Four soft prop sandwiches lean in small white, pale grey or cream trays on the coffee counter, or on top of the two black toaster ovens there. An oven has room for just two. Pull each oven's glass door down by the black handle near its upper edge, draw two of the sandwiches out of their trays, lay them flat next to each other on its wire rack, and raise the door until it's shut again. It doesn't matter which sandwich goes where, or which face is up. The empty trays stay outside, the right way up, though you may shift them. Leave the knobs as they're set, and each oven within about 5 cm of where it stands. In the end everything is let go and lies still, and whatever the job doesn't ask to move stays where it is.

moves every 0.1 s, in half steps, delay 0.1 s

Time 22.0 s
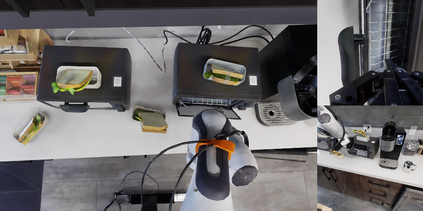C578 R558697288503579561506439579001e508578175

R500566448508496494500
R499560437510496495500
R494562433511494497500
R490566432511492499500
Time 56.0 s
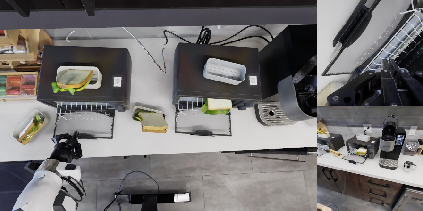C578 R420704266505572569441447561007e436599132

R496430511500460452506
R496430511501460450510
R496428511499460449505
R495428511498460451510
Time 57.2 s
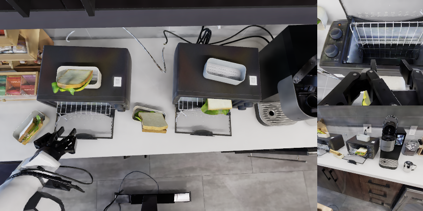C578 R422682268515571568401510512045e443593123

R480422523493460456505
R480424525492460458510
R481424528492460458505
R480426529492458458511
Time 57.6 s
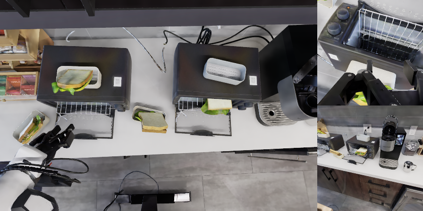C578 R422676270518571568404528495053e446591124

R482426532492458458507
R482428536490460457511
R483428541491460455506
R483430547493460456500
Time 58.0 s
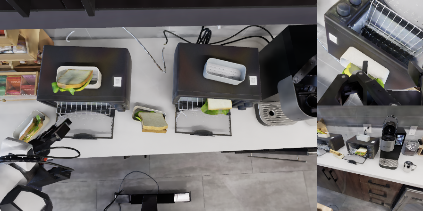C578 R422670272520572567417548472068e449587127

R485432550493460456500
R484436552492462458500
R482440551490462457500
R480444552490462457500
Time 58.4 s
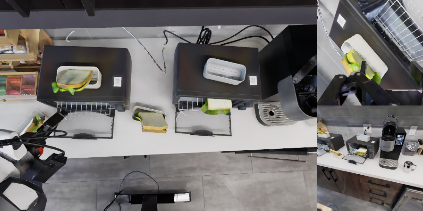C578 R422664277522571566436562455070e452584132

R481446555490460457500
R481450555490460457500
R483452555490462457500
R483456543495472469500
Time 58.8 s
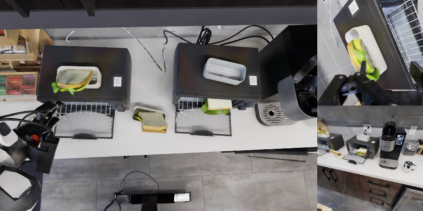C578 R422662282524572566457568441070e454583137

R483456541496474472500
R484460537496476472500
R485462535496476472500
R487464529499482477500
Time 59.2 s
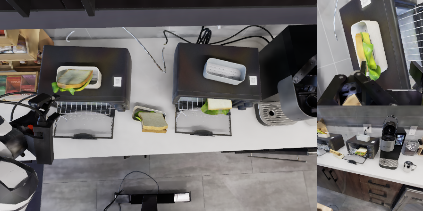C578 R421660287525572565477570432070e455582143

R487464529500484479500
R487464529500486479500
R488466532498484479500
R488466532500486479500
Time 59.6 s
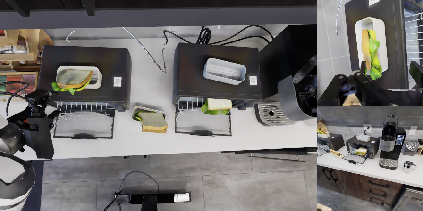C578 R421659289526572565488569429070e455582145

R489468528501490484500
R490468520504494489500
R489470515505496491500
R490472513504496493500
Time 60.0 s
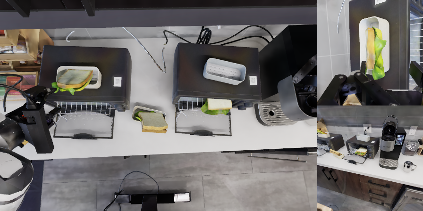C578 R421658291526572565495568427070e455583147

R490474512504498493500
R490474512504498495500
R493478510
R495486509
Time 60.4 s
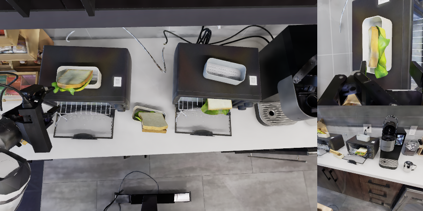C578 R420656292527570566498569427070e455583148

R499494504
hold
hold
hold
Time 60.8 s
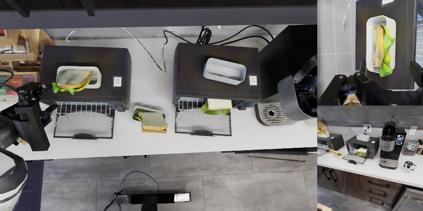C578 R419655293527570566499569428070e456582148

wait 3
Re521488513
Re544478528
Re566470544
R500496500e582466553
R500492500e589468557
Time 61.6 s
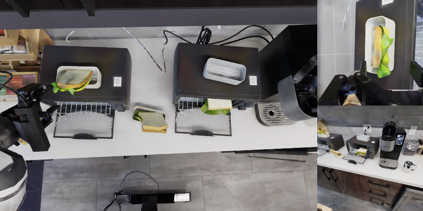C578 R419656293529569567500570428070e460581152

R501490498e587474556
R501494496
R501502496
R501516498
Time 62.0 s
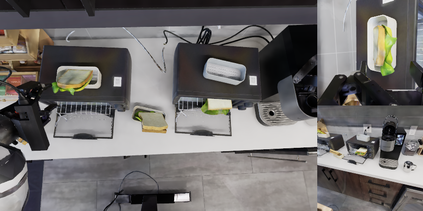C578 R420653293526571566497569428070e472576159

R497526497502502494500
R498526499502500494500
R501518504
R504508508
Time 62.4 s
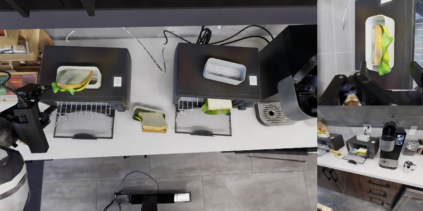C578 R419654292527570566498569428070e473576159

R503500509
R500496506
R496494505
R495494503
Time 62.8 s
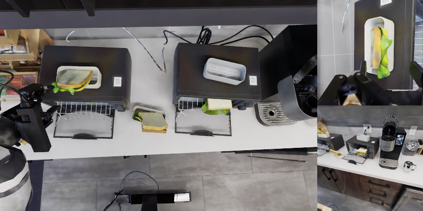C578 R420656293528570566498569428070e472577160

R495494503
R495496503
R495496503
R496498501
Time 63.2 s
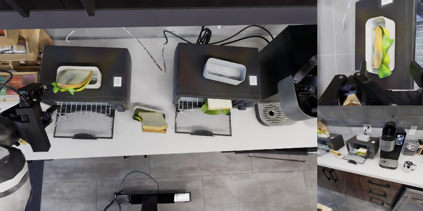C578 R420655293528569567498570428070e472577160

hold
hold
hold
hold
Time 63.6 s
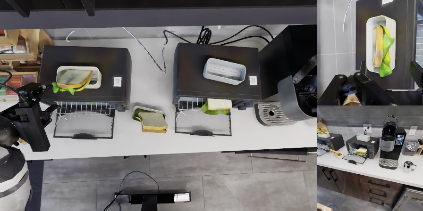C578 R420655293527569567498570428070e472577160

hold
R511522520498504499500
R519542541
R523552555498508499500
R523560562500506500500
R520560563
R514550555
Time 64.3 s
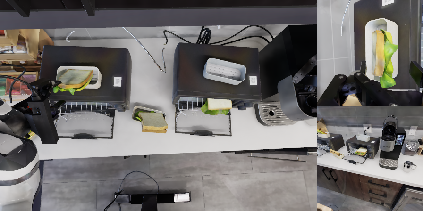C578 R423662299529569566497570428070e468579163

R512542548
R506524533
R502512521
R498504512
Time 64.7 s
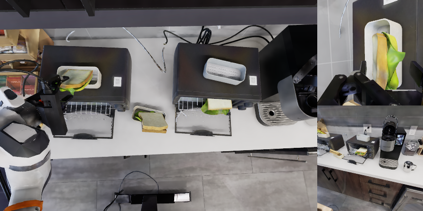C578 R426668305529569566497570429070e464583167

R497500510
R498500508
R500502506
R503504503498500499460
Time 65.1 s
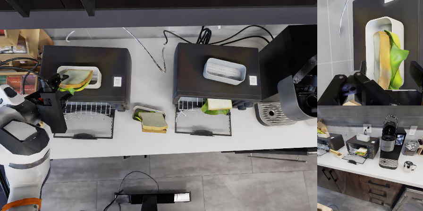C578 R425668306529569566496570429070e463584168

R504504501498500499460
R502502501498500499460
R500502500500500500460
R500500500500500500460
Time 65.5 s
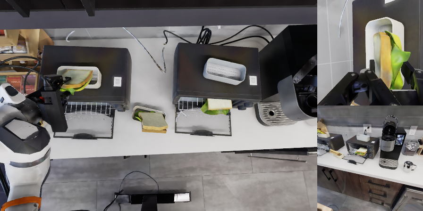C578 R425668307529570566496569428041e463584168

R499500497500500500465
R499480491500500500468
R499462483500500500468
R499430470500500500468
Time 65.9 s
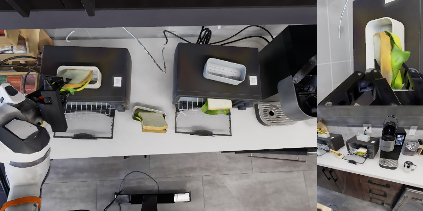C578 R425668307529569566496570428032e463584168

R502402454
R506384441
R508378433
R513412445
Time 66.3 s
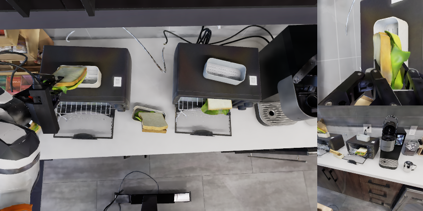C578 R423656304528569566496570429033e467581165

R517448459
R520480471497502495490
R520498477498502493490
R519502479498502493490
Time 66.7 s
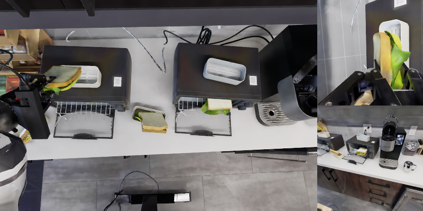C578 R422647301527570566495570429033e472578162

R514498481
R511494485
R507492490
R504494495
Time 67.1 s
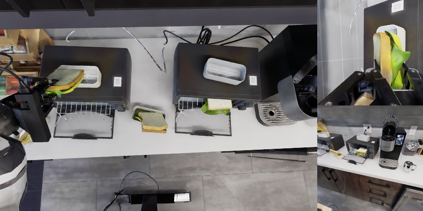C578 R424648298530570565498569428033e473577161

hold
hold
R497502503
R497502503
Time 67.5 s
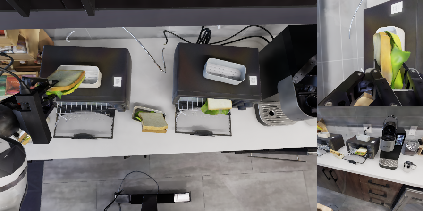C578 R425647298529570565497569428033e474576161

R497502503
R499502504
R499502504
R499502504
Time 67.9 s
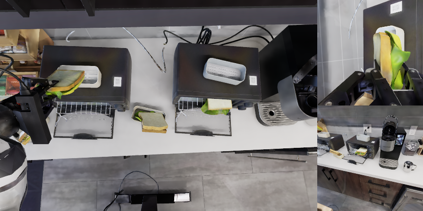C578 R425647297529570565496569428032e474576161

R499502504
R499502504
R503512478504494501490
R507524450508490502490
R507532431507486504490
R506540412506482508490
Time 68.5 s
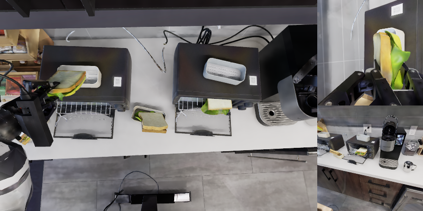C578 R426649296531566568499572430032e476575160

R509542404505480510490
R511542403505478510490
R511550403507480513490
R511556403507482513490
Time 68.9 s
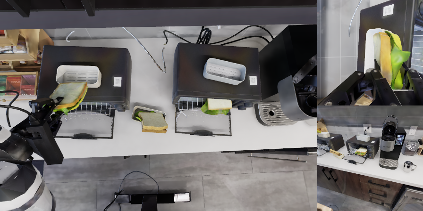C578 R427654287527562573504575434032e483572156

R508558406507484511490
R506566414508488509490
R504570421510492507490
R502570432510496507490
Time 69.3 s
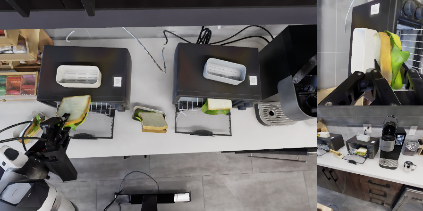C578 R430665274521558579506580440032e492570154

R503574442513500506490
R504578453516504503490
R505578464516508501490
R504586474519512500490
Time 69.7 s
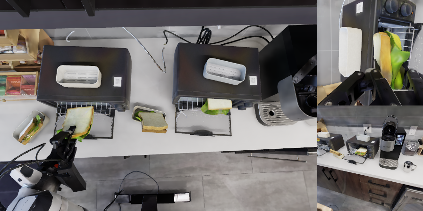C578 R431677266518553583504584445032e490570153

R500590479520512498490
R500590485520512496490
R499592491520512496490
R499592496522512496490
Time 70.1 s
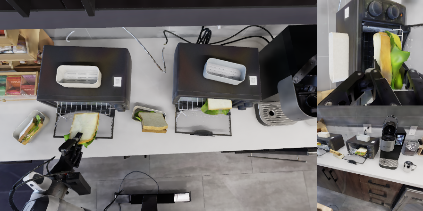C578 R432690261523546586501588452032e478573154

R497576529520510498490
R494560559516508497490
R492538587511504497490
R493524605509504499490
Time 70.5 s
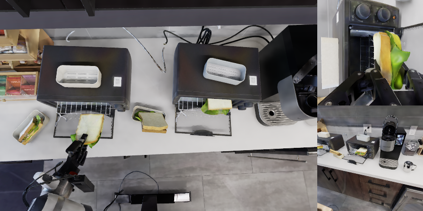C578 R433700262528539588499591459032e464579155

R496520608
R502524609502500501490
R506528609
R508530603
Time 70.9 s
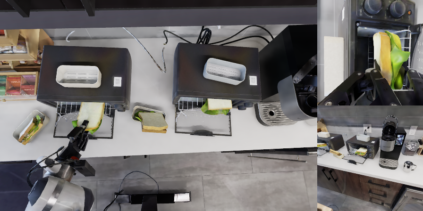C578 R433701278530533590500594465032e455586161

R511532591
R514532578
R513530565
R511528554
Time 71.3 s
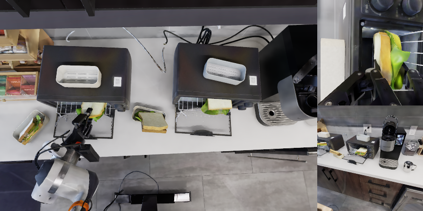C578 R435702289530532590500594466032e452591166

R506526540
R503526532
R502526528
R502526528495500503490
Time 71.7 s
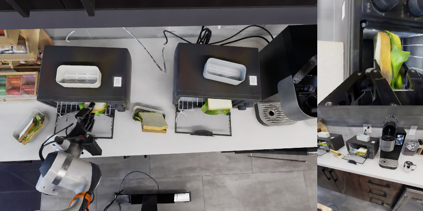C578 R437704295530532590501594466032e451593169

R502526528495500503490
R504528528495500503490
R503528524493500502490
R502524520493498502524
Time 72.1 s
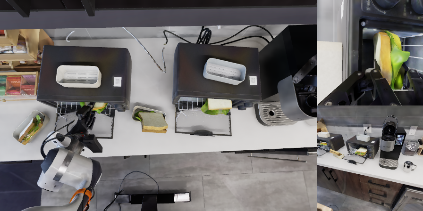C578 R437705298530532590501594467032e449596171

R501522517493498502524
R500520513495500503524
R501518511494500505516
R501520509492500504506
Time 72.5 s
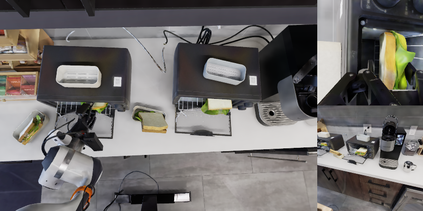C578 R437705299530531590501594467053e449597172

R501520509493500502500
R502516507
R501512504
R497508501
